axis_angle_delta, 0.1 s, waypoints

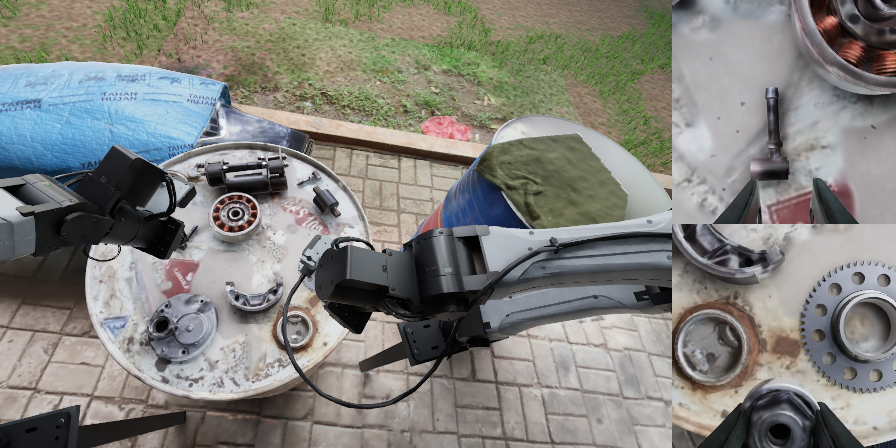R 98 -143 110, 29 31 -91, 70 -72 -2, 30. L 284 113 63, 31 -23 -92, -59 -81 0, 25. Camera -30 -51 613, 44 -23 -87, -25 -96 12

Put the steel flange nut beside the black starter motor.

right position: 1.4 -0.6 2.2; rotation: -0.99 0.03 -0.15 2.4; gripper: 0.0
left position: -1.4 -0.3 2.3; rotation: 0.17 0.28 -0.95 4.0; gripper: 2.9
